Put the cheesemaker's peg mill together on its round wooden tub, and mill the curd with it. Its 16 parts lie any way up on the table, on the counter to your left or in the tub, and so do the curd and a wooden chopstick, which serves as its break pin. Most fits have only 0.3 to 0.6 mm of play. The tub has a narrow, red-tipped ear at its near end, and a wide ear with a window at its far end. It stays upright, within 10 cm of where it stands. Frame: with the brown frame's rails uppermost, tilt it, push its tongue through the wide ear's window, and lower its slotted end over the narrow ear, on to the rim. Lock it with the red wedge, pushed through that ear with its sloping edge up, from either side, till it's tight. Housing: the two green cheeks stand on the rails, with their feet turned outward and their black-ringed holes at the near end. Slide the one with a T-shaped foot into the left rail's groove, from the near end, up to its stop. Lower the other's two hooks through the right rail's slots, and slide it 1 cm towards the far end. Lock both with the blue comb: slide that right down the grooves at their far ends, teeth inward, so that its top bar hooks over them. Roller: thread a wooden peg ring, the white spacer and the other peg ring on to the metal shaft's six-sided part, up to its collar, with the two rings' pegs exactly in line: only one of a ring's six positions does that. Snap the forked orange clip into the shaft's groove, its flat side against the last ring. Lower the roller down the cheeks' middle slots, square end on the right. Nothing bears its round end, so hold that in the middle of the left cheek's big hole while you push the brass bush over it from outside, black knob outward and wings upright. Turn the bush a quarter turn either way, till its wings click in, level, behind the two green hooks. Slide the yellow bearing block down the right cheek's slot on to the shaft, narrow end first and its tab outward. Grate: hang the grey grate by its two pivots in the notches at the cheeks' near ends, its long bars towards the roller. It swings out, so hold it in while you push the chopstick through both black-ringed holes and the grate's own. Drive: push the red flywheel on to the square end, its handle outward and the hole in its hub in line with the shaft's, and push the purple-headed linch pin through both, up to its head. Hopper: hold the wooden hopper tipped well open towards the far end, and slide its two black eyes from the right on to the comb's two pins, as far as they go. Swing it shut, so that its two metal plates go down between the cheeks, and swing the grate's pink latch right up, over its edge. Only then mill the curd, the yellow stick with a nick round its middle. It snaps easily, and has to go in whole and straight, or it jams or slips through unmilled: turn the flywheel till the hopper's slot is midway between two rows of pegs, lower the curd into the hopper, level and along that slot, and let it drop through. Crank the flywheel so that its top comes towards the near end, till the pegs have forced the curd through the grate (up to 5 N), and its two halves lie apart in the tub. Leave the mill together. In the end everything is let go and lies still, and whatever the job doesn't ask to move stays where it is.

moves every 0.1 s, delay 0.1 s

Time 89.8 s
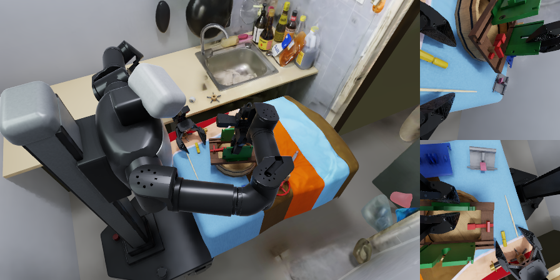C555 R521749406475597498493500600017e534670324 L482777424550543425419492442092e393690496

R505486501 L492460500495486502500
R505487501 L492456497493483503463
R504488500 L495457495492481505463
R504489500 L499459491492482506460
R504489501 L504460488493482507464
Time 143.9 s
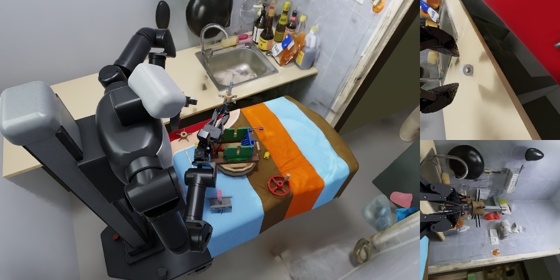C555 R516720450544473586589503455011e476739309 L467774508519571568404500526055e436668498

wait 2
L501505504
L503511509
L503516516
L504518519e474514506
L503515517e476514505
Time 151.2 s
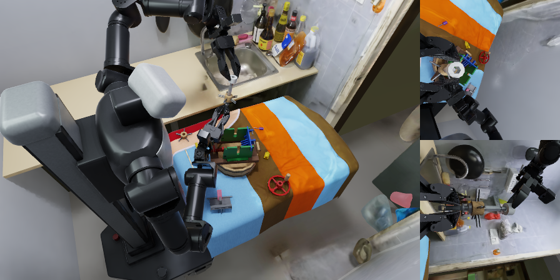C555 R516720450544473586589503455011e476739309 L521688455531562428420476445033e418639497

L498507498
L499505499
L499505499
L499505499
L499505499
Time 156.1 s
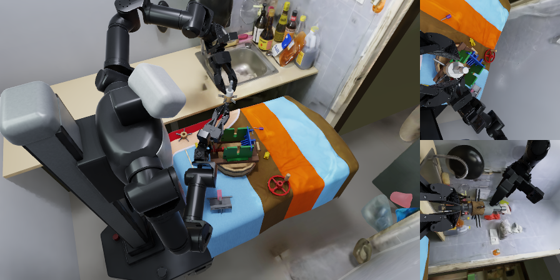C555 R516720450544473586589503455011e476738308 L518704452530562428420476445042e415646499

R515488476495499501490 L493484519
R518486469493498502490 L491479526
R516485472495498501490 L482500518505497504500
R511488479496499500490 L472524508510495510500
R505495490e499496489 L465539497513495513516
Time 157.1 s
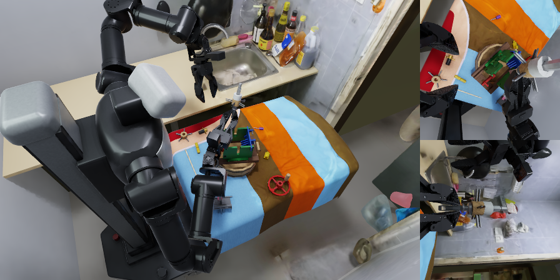C555 R523714437541484590591500458011e482732293 L494726458519587455437476426064e407646499

L462547493515494512515
L461548494515494512510e522498500
L460548493516493512507e527499499
L461548492515493511500
L463546493514494510500
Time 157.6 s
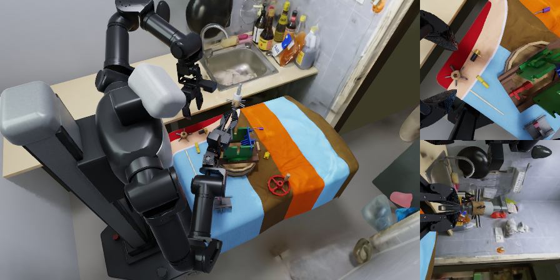C555 R523714437542484590591500458011e481732293 L476749455506598483452488413080e417645498

L463544494514494509500
L471532495511496507500
L478522496507497506500
L490510498503499503500
L495503499
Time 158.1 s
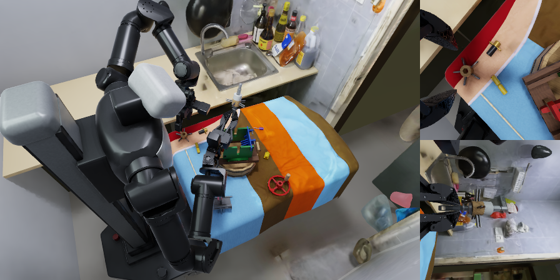C555 R523714437542484590591500458011e481732293 L463766453496600502461501408081e432645496

hold
hold
hold
L499507501500500499486
L498515501499500498486
L495521500498499498478
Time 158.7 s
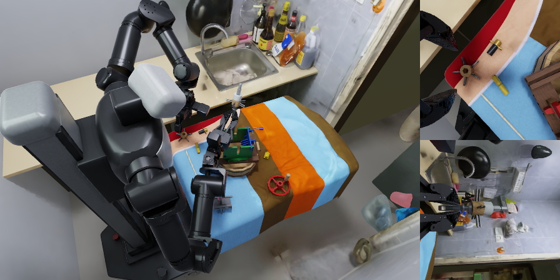C555 R523714437542484590591500458011e481732293 L463768453497600503460501408076e432646496

L494524499498499498484
L495522498499499499490
L495519498
L499516500
L499515501
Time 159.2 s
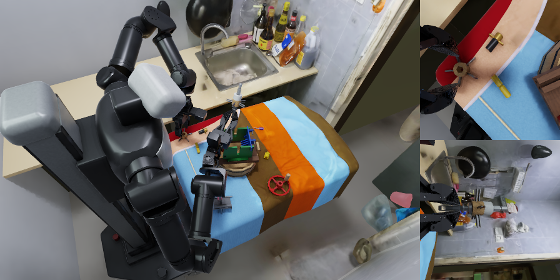C555 R523714437542484590591500458011e481732293 L462778453500600501461501408057e432653498

L499512500
L500509500
L500505501
L501502501
L501501500499500500460
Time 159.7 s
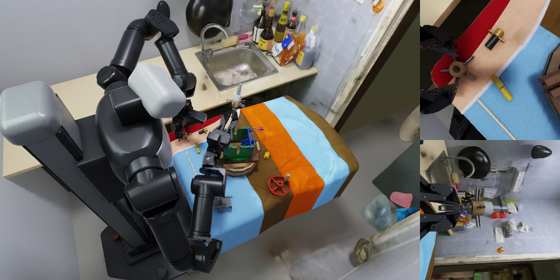C555 R523714437542484590591500458011e481732293 L461782453499600501461501408057e434656498

L501500500499500500460
L501500501500499500460
L500500501501499500467
L501500502501500499467
L501500500500500500467
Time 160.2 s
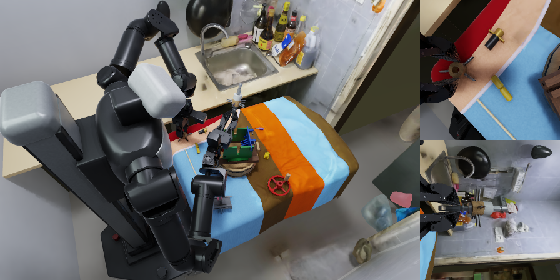C555 R523714437542484590591500458011e481732293 L461782453499600501461500408034e434656498

hold
hold
hold
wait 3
R496500500500496500490
R492500499500491501490
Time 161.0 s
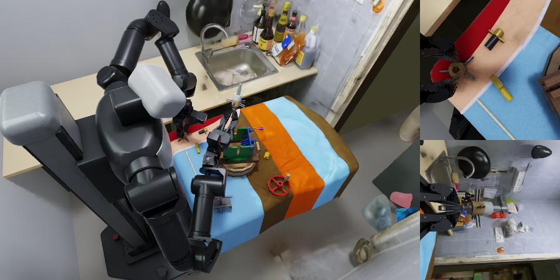C555 R523714437540484590591501459011e482732293 L461782453499600501461500408034e434656498

R486500497500483501490
R481499497499477500490
R480500496499474499490
R479499495500473499490
R479500495499473500490e518492504
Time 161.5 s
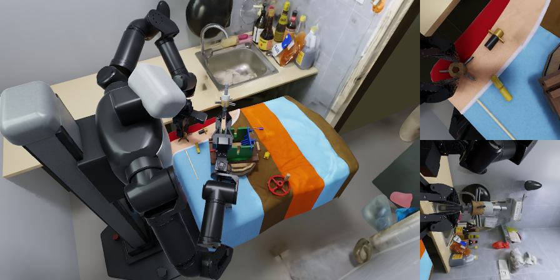C555 R511715436503485599600502497011e490726288 L461782453499600501461500408034e434656498

R479500496499473500490e517496511
R480498497500473500490
R480499497499473500490
R478499497499472500490
R477499498500472500490
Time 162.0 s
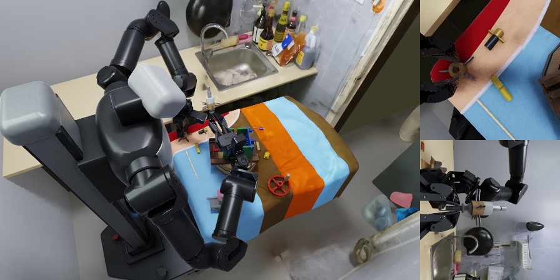C555 R498715433453486587588504548011e499724295 L461782453499600501461500408034e434656498

R479500499500474501490
R480500499499476501490
R486499499499482500490
R491499500500488500490e504501523
R496500501500494500490e499503513
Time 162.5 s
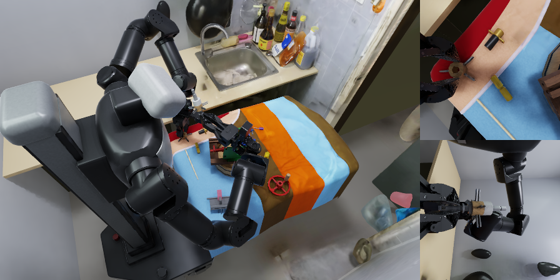C555 R487715431422486561561505579011e508723311 L461782453499600501461500408034e434656498

hold
hold
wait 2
L500494500
L500489500
L500477501
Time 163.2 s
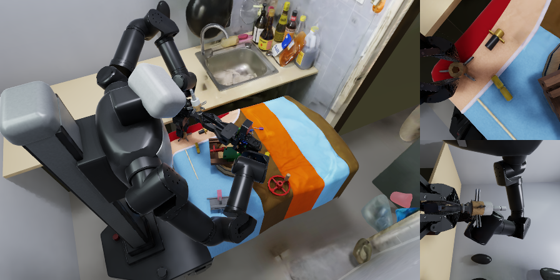C555 R486715432420486558558505581011e507723314 L461781453499600500461500408034e432655498

L500469502500501499490
L494471515497507498490
L486476527495512498490
L481480533493513497490
L482481533492515496490
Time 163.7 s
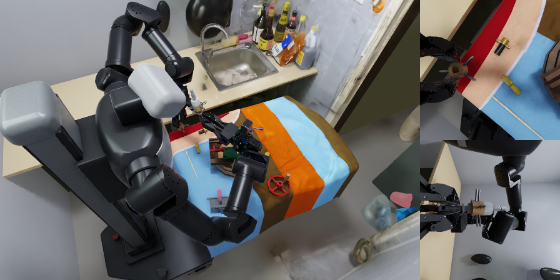C555 R486715432420486558558505581011e507723314 L457769461499600496449496414034e415654500

L480479533491517496490
L490484518493511496490e421569474
L478474533493515497490e405543458
L468462547491520495490e393525444
L456453560491527495490e394511438
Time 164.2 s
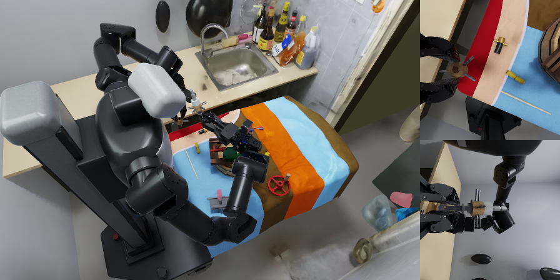C555 R486715432420486558558505581011e507723314 L456766466504598483433490427034e388674498

L442460565498524501490e414498446
L430463572502526502490e434491453
L444465558498526499490e460491468
L467463543493526492490e482495485
L481462534491525488490
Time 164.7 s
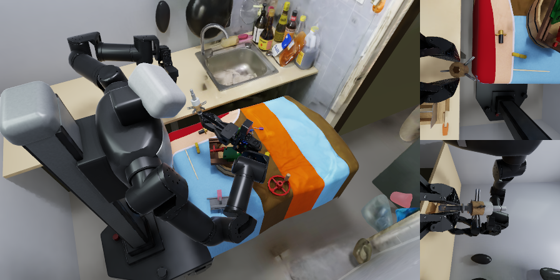C555 R486715432420486558558505581011e507723314 L444749482503593464408489463034e361677481

L490462525492524486490
L497464518494522486490
L502462510495521485490e511489512
L505460505496521483490e511485512
L507460498499521483490
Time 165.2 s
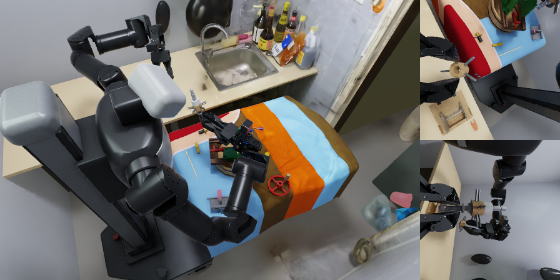C555 R486715432420486558558505581011e507723314 L441729490507586449401512507034e363675483

L511459492501521482490
L517456483504521481490
L519456477507520482490
L522456469509519483490
L524458466511518484490
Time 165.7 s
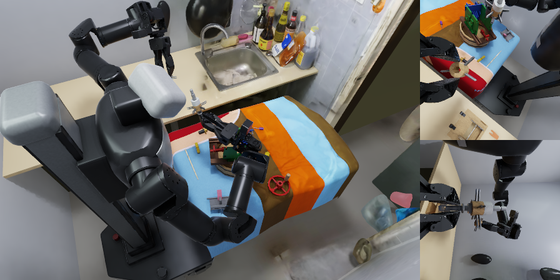C555 R486715432420486558558505581011e507723314 L448707482515585450418540542034e367671487

L524463466511516486490e510489507
L523468468510513488490e511487508
L521474469510511491490
L521476468509510492490
L522477466509510493490
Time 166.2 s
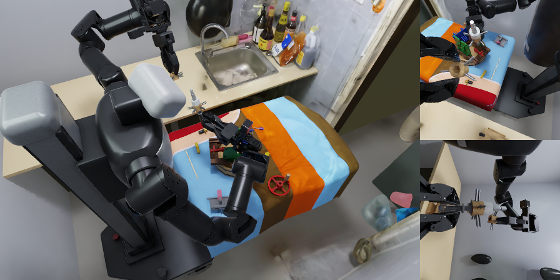C555 R486715432420486558558505581011e507723314 L459691466523589460440545566034e373667491

L522478466509509493490
L522479465509509494490
L522480465508509495490
L522482466508508495490
L520484468507507495490
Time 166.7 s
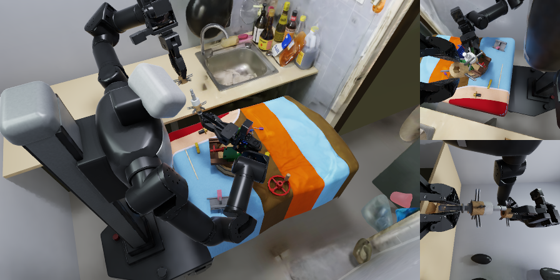C555 R486715432420486558558505581011e507723314 L471681449526592470455539580034e388663498

L514495477504505496490
L509505486502503498490
L503506495
L500503498
hold
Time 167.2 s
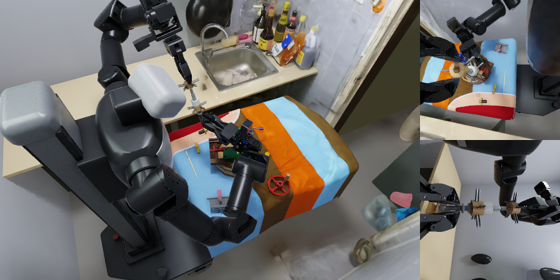C555 R486715432420486558558505581011e507723314 L476679442528592473461537584034e397659500

hold
L500504499501499500490
L501507499
L501507499
L501506499501499500490
L501505499
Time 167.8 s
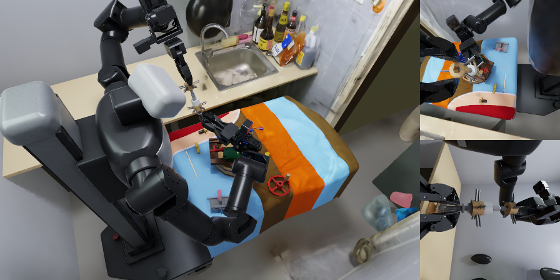C555 R486715432420486558558505581011e507723314 L476681441529592474460536584034e397660500

L501504498
L501504499
L500504499
L500504499
L501504499
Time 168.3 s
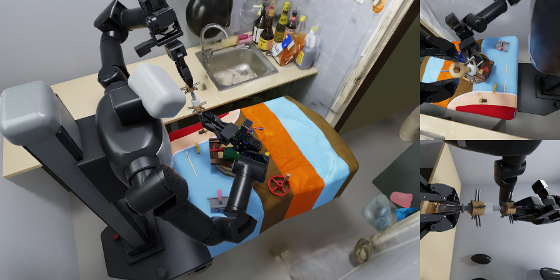C555 R486715432420486558558505581011e507723314 L477683441529592475460535585034e397660500

L501503499
L501503499
L501504499
L501504498
L500504498
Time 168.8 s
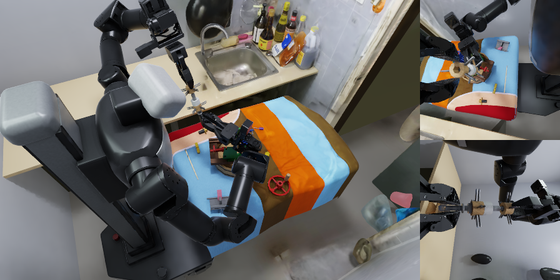C555 R486715432420486558558505581011e507723314 L477684440529592475460535585034e397660500

L501503499
L501503499
L501504499
L500503499
hold
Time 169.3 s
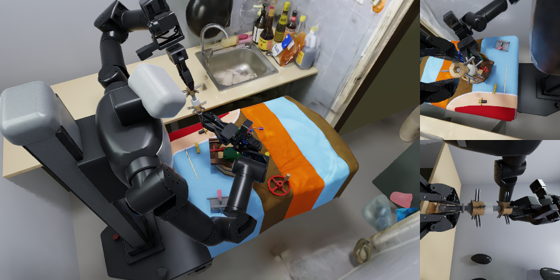C555 R486715432420486558558505581011e507723314 L478686440529592475460535585034e397660500

hold
hold
L501502500
L501503499499501500490
L501504499
L501504500
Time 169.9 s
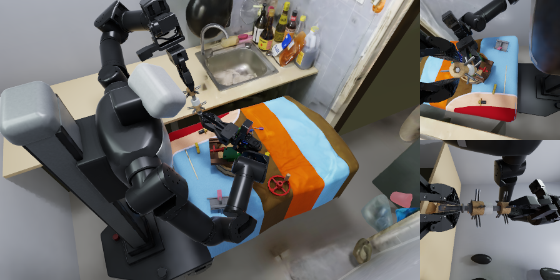C555 R486715432420486558558505581011e507723314 L478687440529592475461536585034e397661500

L501504499
L501504499
L501504499
L501504499
L500502499
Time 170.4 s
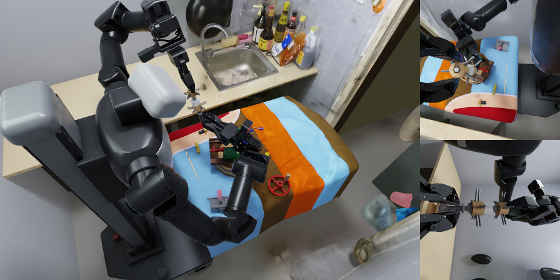C555 R486715432420486558558505581011e507723314 L479689439529592474461536585034e397661500

hold
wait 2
L501504499500500500508
L502507498
L502507498
L501506498
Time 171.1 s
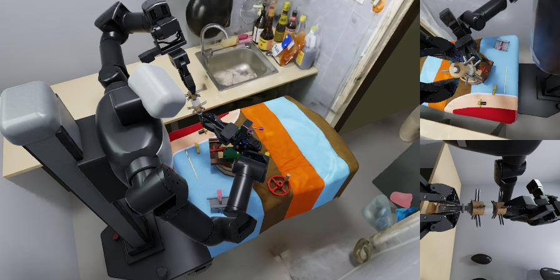C555 R486715432420486558558505581011e507723314 L479690439529592474461536585034e397661500

L501505499
L501505499
L501505499
L501505499
L500503499
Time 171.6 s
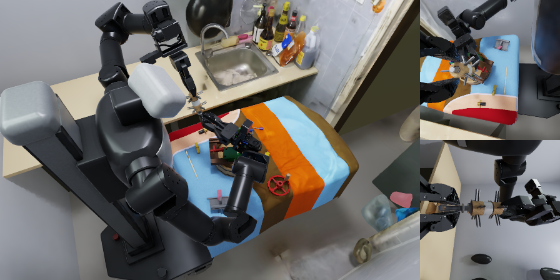C555 R486715432420486558558505581011e507723314 L480693438529592474461536585034e397662500

hold
hold
hold
L500501500500500500514
L500501500500500500509
L500500500500500500506
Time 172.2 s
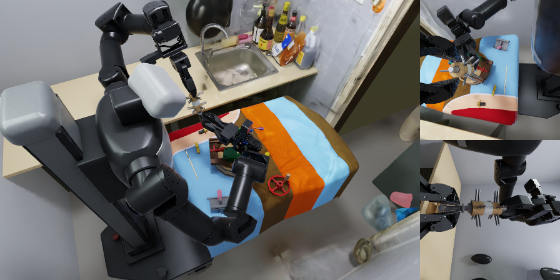C555 R486715432420486558558505581011e507723314 L480693438529592474461536585039e397662500

hold
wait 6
L499494502
L497487504
L493475508
L490467511
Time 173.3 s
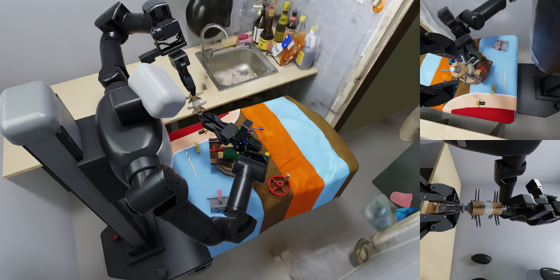C555 R486715432420486558558505581011e507723314 L478690439528592474460536585042e396661500

L480482524503500503500
L469500535505501508500
L462512541505502512500
L461519541504501511500
L477512525503501508500
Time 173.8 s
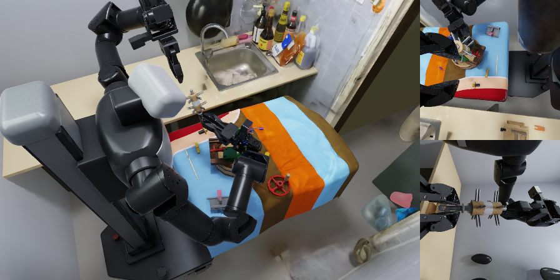C555 R486715432420486558558505581011e507723314 L464687453516597480460525588042e389661498

L470514529506502511500e474464485
L458520538508504515500e470448478
L446527546511504520500e470439473
L441531547512505522500e479440473
L446531540510504520500
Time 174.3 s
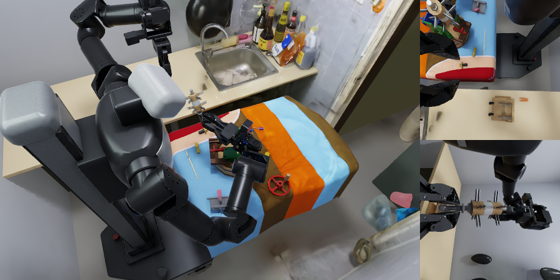C555 R486715432420486558558505581011e507723314 L450695466501599487460513591042e378651492

L451530533507503517500
L452531529506502514505
L452532526506502513505
L452534522505503511500e492492491
L452536518504503509500e490495491
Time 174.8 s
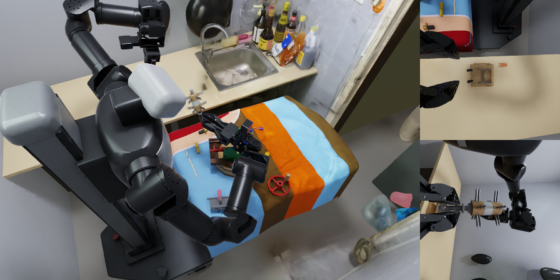C555 R486715432420486558558505581011e507723314 L422712485471596505467486593046e372640484

L451536516504502507500
L453539511503502504500
L455542504501502500500
L456544500500502497500
L459546493499500492500e457529463
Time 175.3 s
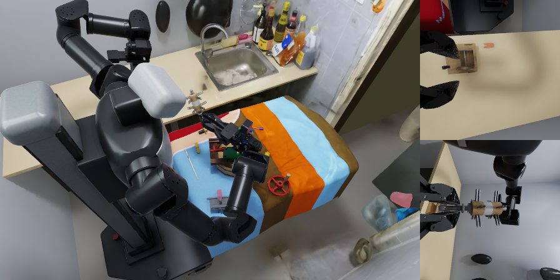C555 R486715432420486558558505581011e507723314 L401730493464592513473476593046e363645479

L463547488498499488500e456518447
L463548484499499484500e448525419
L460555478498499480500e448513387
L461561466497499475500e460484367
L464567453495500470500e475467361
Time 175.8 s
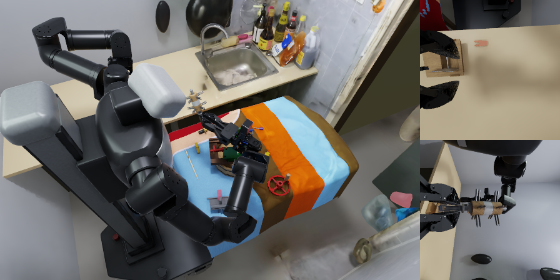C555 R486715432420486558558505581011e507723314 L383751491477596513467479592046e346652458

L471566436493503467500e487462367
L475564418492507466500e498463381
L482553412491509471500e504467407
L486541411490509477500e507474436
L489524431491505487500e507483464
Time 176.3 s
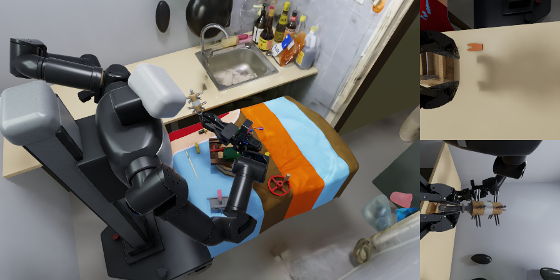C555 R486715432420486558558505581011e507723314 L376771480510599513461492592047e340644428

L490510464494499497500
L497502493
hold
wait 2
L499504500502500496500
L499507500503500493500
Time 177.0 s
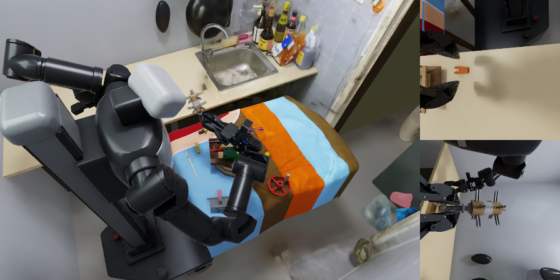C555 R486715432420486558558505581011e507723314 L374776467518598507463500593047e341641420

L497513498504499489492e498505500
L499516499505499486492e496510504
L496518496503499491494
L500518498501499495500
L506515501e496508522
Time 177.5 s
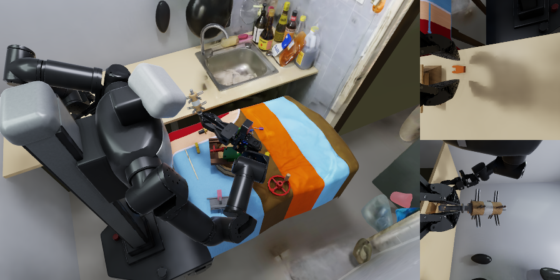C555 R486715432420486558558505581011e507723314 L373782467535593514462500593040e340645419

L507514502e497503529
L505512498
L503509499
L502505501
L501502501e500499507
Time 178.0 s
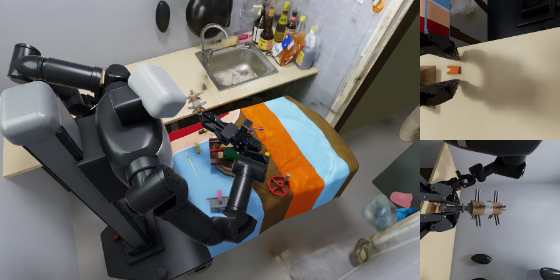C555 R486715432420486558558505581011e507723314 L375788468536592514462501592040e339649426

L501500500500500500461e501498507
L500500499500500500461
L500500500500500500470
L501500501500500500484
L501500501500500500484
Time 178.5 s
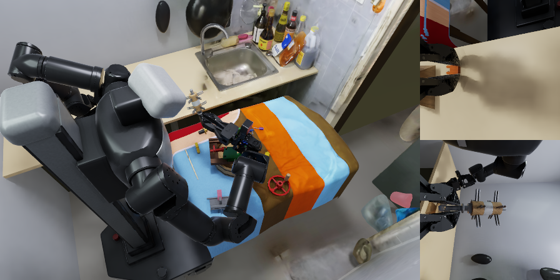C555 R486715432420486558558505581011e507723314 L375788468536592514462501592017e339648427

L501500500500500500484
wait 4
L500494501
L500489500
L499478500
L499469500e512466506
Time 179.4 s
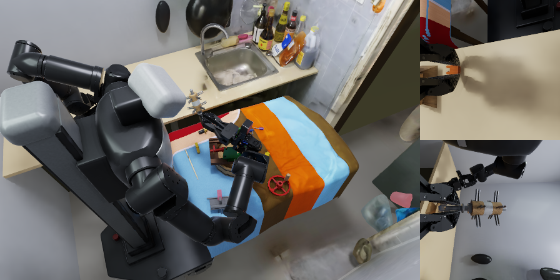C555 R486715432420486558558505581011e507723314 L375785467536592514462501592017e340645428

L506463498495498499490e517459516
L514463494490497498490
L523462495487497497490
L524462496486496496490e525463522
L526462496486496496490e528465524
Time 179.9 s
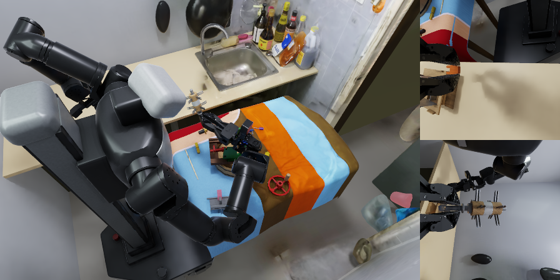C555 R486715432420486558558505581011e507723314 L382767465540592503455517588017e348627433

L525464494485496497490
L530461494482496496490
L535458494480495495490
L539458494479495495490
L540458493477495495490
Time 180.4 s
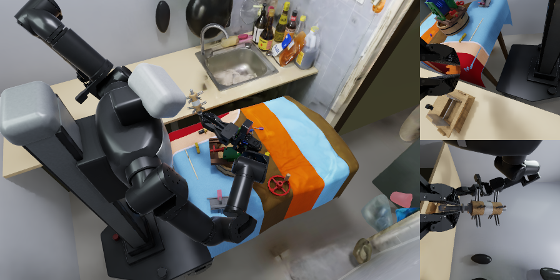C555 R486715432420486558558505581011e507723313 L398747462550584478448549571017e363612444

R504500501500504502490 L541459494476495495490
R507499502499507505490 L541460495477495496490
R513500502499512509490 L542461495477495496490
R518500504500517512490 L543462495476495496490
R519501505499519514490 L545464496475494496490
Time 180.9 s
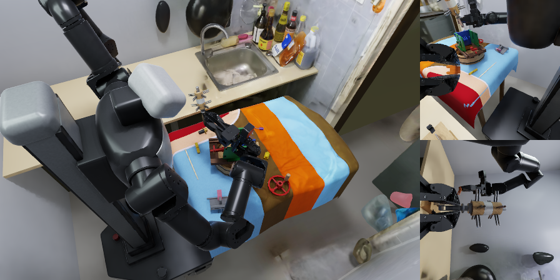C555 R491714434430480569568510572011e504725309 L421725457562562452448578534017e379607457

R518501505499519515490 L546465495475494496490e508511526
R519501505499519515490 L547466494475495496490e500517525
R519502505499519515490 L550465496475494495490
R519502506498519514490e467514489 L551467496475494496490
R518502506498519514490e465514493 L550470495474494497490e502525530
